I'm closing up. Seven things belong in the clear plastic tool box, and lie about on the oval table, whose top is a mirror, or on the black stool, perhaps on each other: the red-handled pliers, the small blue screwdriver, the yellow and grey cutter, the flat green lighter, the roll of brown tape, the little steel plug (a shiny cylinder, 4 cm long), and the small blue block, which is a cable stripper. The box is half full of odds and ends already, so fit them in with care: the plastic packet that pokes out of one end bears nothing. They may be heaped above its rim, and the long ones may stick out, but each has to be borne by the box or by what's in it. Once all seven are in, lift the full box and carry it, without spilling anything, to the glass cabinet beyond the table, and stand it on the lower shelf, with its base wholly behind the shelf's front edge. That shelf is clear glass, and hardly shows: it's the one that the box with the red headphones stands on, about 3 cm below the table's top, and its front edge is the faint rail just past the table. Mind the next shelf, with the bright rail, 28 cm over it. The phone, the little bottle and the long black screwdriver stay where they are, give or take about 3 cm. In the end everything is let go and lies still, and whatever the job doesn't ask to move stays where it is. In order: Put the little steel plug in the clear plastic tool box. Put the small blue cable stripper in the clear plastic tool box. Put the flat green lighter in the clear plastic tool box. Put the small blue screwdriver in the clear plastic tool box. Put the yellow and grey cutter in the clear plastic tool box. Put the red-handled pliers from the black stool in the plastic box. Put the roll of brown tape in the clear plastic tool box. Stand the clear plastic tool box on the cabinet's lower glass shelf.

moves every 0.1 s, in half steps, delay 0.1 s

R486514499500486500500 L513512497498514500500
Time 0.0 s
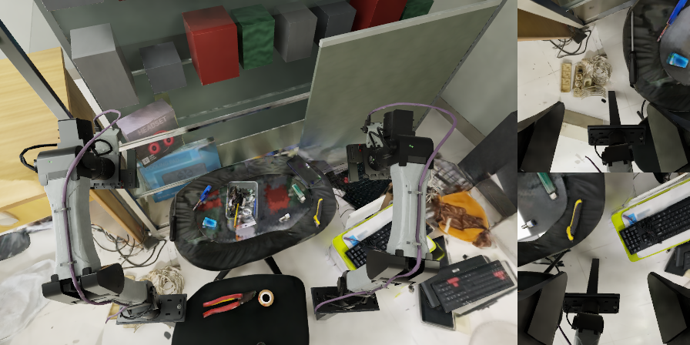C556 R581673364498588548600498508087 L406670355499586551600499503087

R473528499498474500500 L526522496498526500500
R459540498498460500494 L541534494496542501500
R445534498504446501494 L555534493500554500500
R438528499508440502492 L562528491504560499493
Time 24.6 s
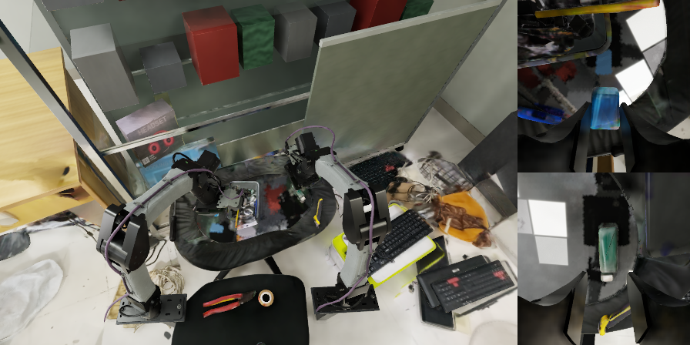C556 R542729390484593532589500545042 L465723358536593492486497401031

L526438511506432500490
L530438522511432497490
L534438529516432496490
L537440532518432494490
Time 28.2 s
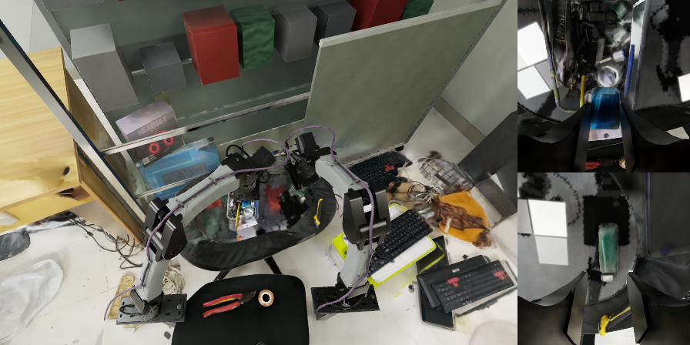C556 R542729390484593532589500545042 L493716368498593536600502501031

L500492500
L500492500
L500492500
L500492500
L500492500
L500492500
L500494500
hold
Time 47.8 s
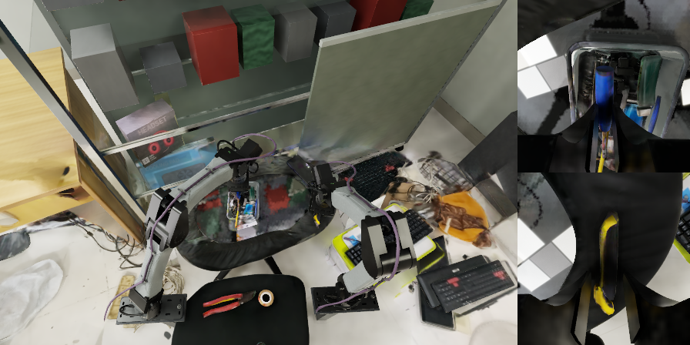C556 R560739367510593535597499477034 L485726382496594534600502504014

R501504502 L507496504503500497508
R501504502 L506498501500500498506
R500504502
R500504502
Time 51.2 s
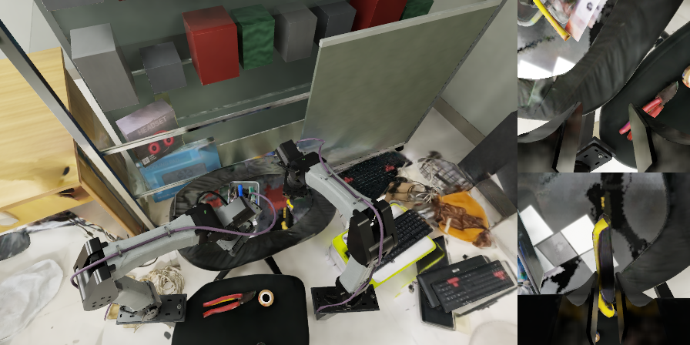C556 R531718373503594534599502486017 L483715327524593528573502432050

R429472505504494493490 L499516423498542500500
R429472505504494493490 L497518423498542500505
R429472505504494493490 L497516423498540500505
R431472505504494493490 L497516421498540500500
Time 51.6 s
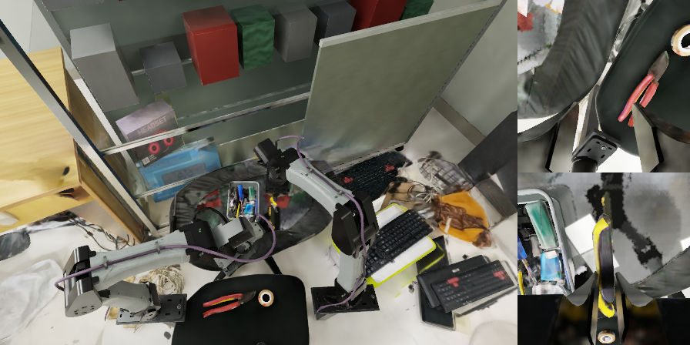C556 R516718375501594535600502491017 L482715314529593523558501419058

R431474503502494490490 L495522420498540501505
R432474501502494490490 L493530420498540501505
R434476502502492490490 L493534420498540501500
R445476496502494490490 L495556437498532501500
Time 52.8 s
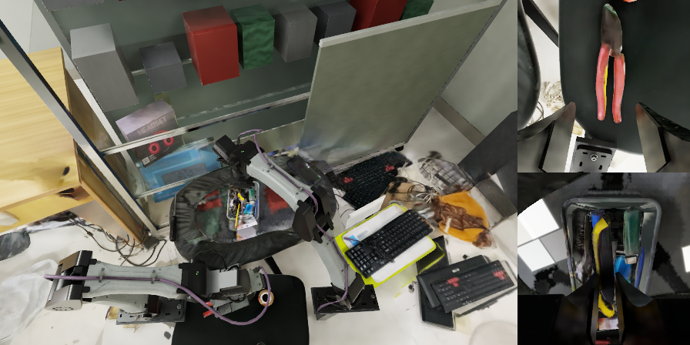C556 R489717379498594534600502499017 L481730292535593512528501404064

R514476493504498493490 L505540497
R513482491504498493490 L503540497
R510482492503498495490 L501542496
R505482497 L499542496
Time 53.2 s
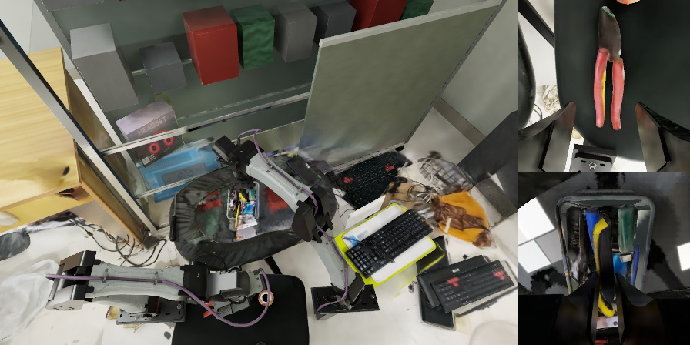C556 R490717379502594535600499499017 L481733292536592511527501404064

R502482500 L499538496
R501484502 L499530498
R501488502 L499526498
R500488502 L497524497
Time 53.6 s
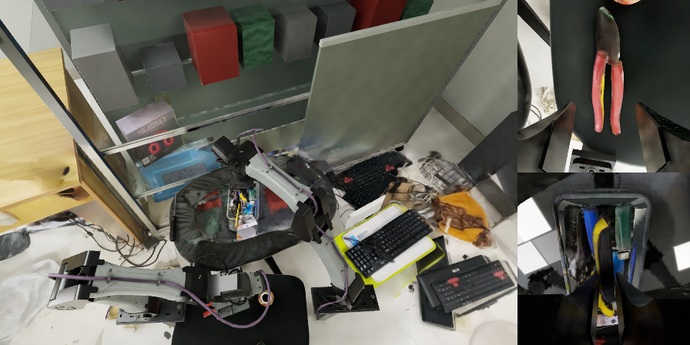C556 R490716378503594535600497499017 L482735291537592511527501404064

R500490502 L495524497
R500490502 L492526498497500505500
R500490500 L492522498
R500490500 L496512499
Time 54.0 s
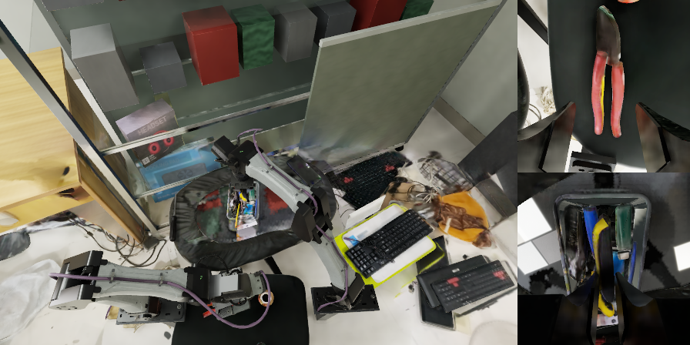C556 R490716378503593535600497499017 L481737291535593511527501404064

R500490500
R500492500
R500494500
hold
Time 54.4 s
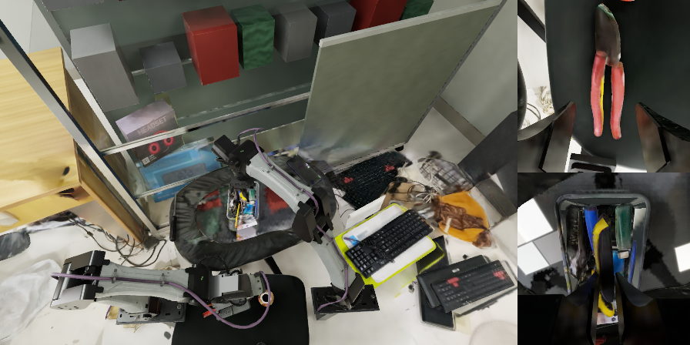C556 R490715378502593536600498499017 L481738291535593511527501404064

hold
hold
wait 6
R494520507503500505490 L510520501501500496500
R490536514506500508490 L523540500502500490500
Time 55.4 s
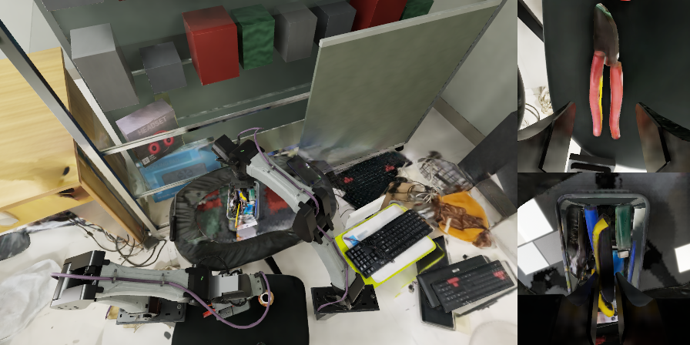C556 R490714378502593536600498499017 L481738291535593510527500404064

R495552511504500507490 L516554500502500492500
R493554513504500507490 L515552500501500494500
R491546512504500507490 L512534501501498494500
R490538508505500505490 L510522501501498496500
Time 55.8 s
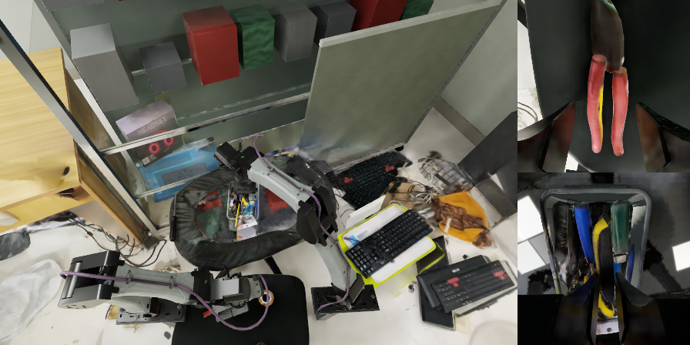C556 R492722377503594535600496500017 L480748291533594510527501404064

R492526506503500505490 L510508501
R495520505 L510506501
R497512505 L511504499
R495508505 L511504499
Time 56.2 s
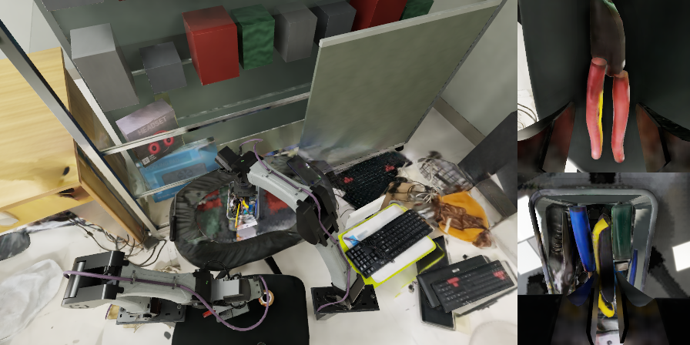C556 R492726376504594535600496500017 L480749291533594510527501404064

R492504506 L510504501
R494504507 L510504501
R495504505 L510504501
R495504505 L508502500
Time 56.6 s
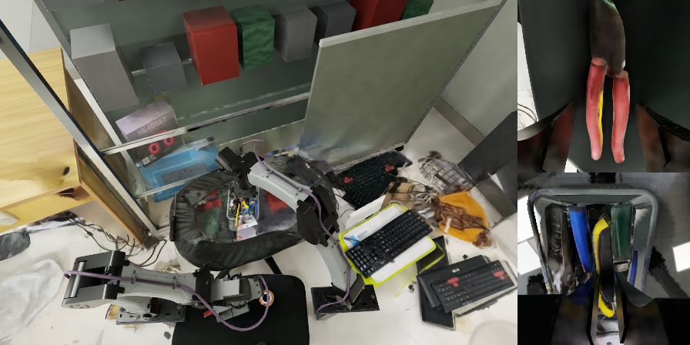C556 R492726376503594535600497500017 L480749291533594510527501404064

R495504503501500502514 L508502500501498496460
R495502503500500502508 L508502500501498496460
R498502501500500502507 L504502499500498498460
L498502500500500500463
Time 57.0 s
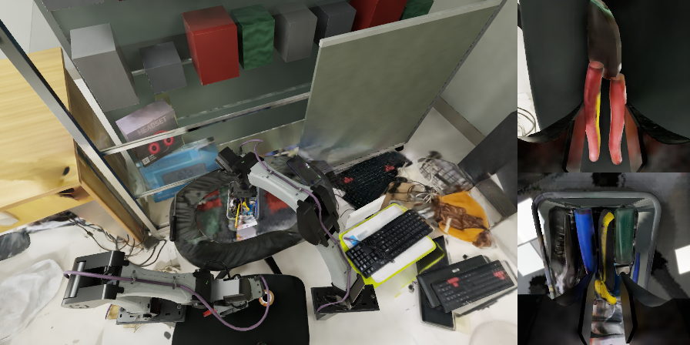C556 R492727377502593536600498500025 L481749291535593510527500404039

L498502500500500500462
R500504498 L498502500502500500462
R501504496
R503504497
R501504496
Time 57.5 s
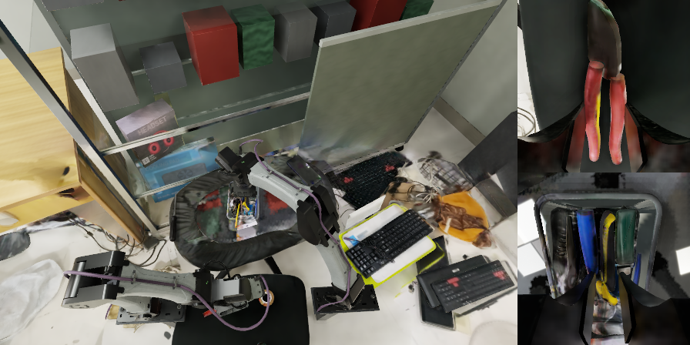C556 R492727377502593536600498500025 L481749291535593510527500404039

R500470498
R500440500
R500438500
R526446480499492498500 L498480500
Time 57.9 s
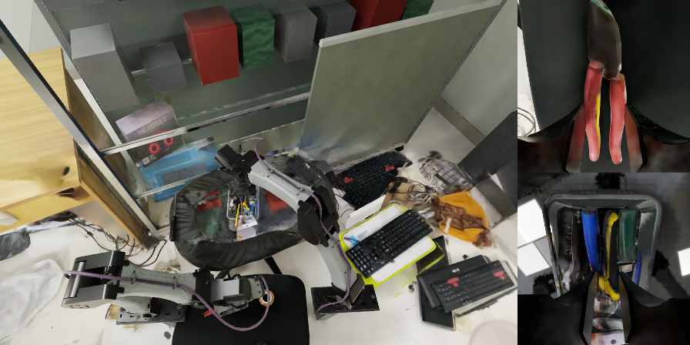C556 R490722378499592538600501500025 L481749291535593510527500404039

R557468453492484490500 L498458500
R571472442492478490500 L498442500
R571474442496474493500 L500414500
R572486444499470496500 L504392499
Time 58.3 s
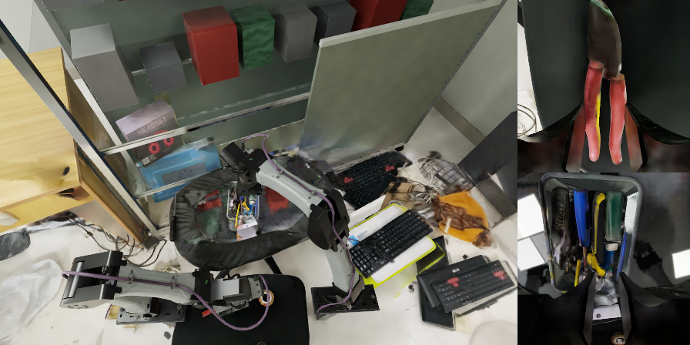C556 R497715372498593537600500507025 L480747290533594510527500404039

R568502445499468498500 L510378501
R543506468500474500500 L506398500
R538504472503472503500 L496404501
R540504471503470503500 L489402501501498502490
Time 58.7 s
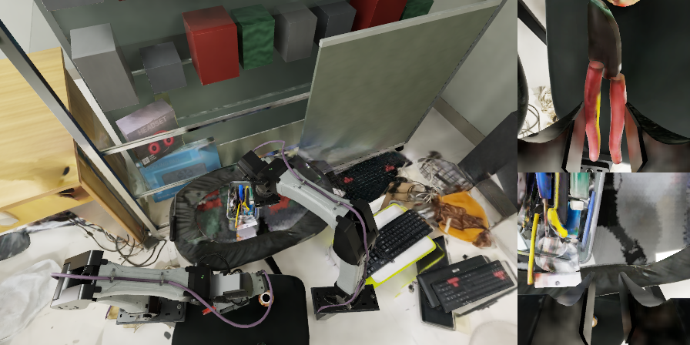C556 R509714362495594535598498520025 L482734291535593510527500404039

R557506455501468502500 L491386504
R538498471503474503500 L497396503
R536498470503472503500 L494412525501490496490
R539504467503470503500 L487430544500482498490
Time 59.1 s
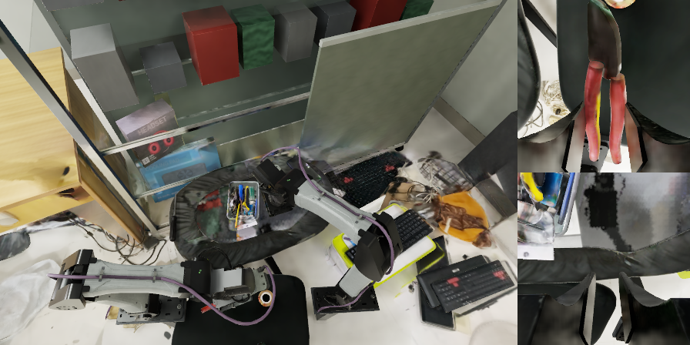C556 R518713355490593535594498533025 L483723291534593510528500404039

R555512452500466500500 L487432561500474498490
R544506466501474502500 L492438548503480497490
R537500466501470502500 L496450548503480497490
R539504460501468502500 L496462555502476499490
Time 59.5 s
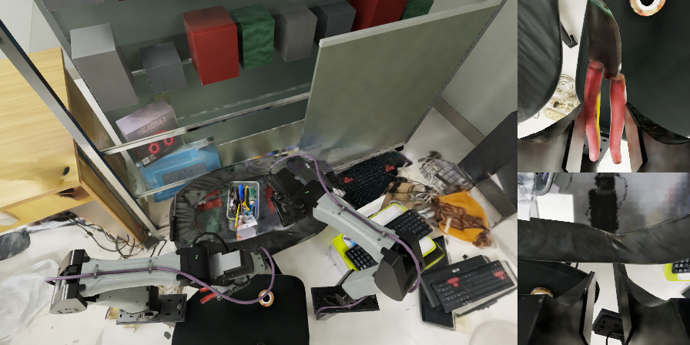C556 R527714347484593534589498545025 L482718298533594514539500408039

R551510447500464500500 L498468572502470499490
R535506461500472500500 L501468552502478499490
R528506455498468500500 L504466559503476497490
R527512441495462497500 L505464571503470495490
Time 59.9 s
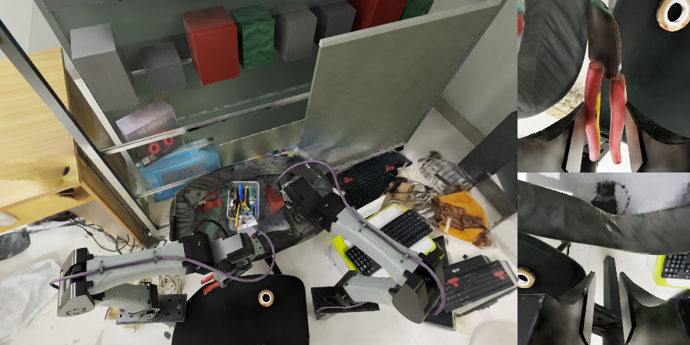C556 R534713341477591535582499558025 L482718307529594517551500414039

R530518438493464496500 L504466573503468495490
R520512429493460496509 L505466580505466495490
R509512422493456494509 L508466582505466495490
R504516427491462494506 L509464577508468494490
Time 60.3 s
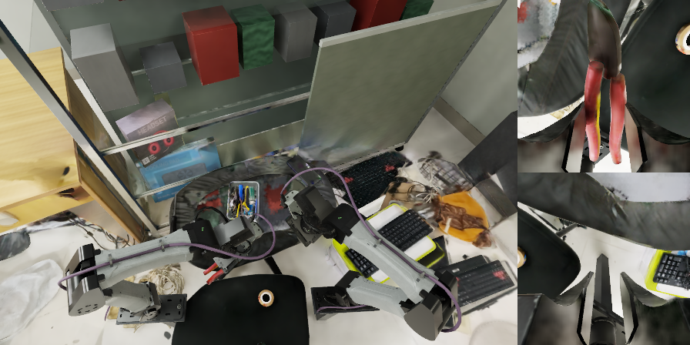C556 R537713333470590533571498570030 L481718317525595521564500423039

R491518421489458493508 L508464584508466494490
R479516420489458493508 L508464589510464494490
R479516429490464491505 L509462585510466494490
R468516430492466492511 L507464586509466496490
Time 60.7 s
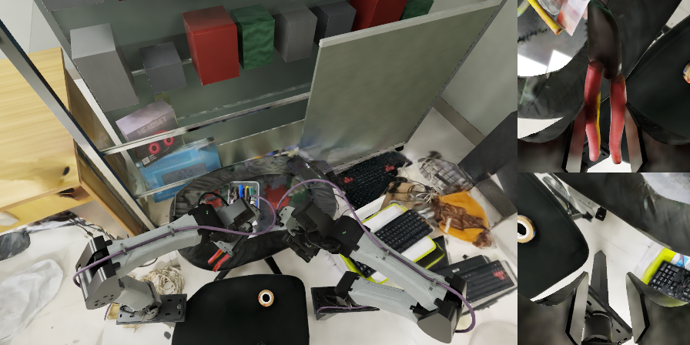C556 R534714323463590526554498584040 L482718328521595524577499436039

R459516434494468492510 L506464584509466496490
R456516437494472492507 L504464583509466496490
R448518444496476493511 L499464584511464499490
R437516449497478495511 L497466584511464499490
